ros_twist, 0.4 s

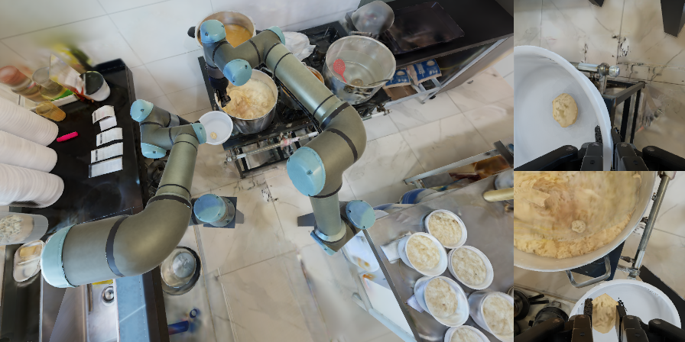R 467 288 267, -5 10 -99, -82 -57 -2, 24. L 358 405 158, 20 -36 -91, -40 82 -41, 9. Camera -70 92 971, 29 3 -96, 4 -100 -2

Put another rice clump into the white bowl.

right_twist: {linear: {x: -0.110, y: 0.141, z: -0.203}, angular: {x: -0.04, y: 0.03, z: -0.31}}
right_gripper: {position: 0.024}
left_twist: {linear: {x: 0.000, y: 0.000, z: 0.000}, angular: {x: 0.00, y: 0.00, z: 0.00}}
left_gripper: {position: 0.008}
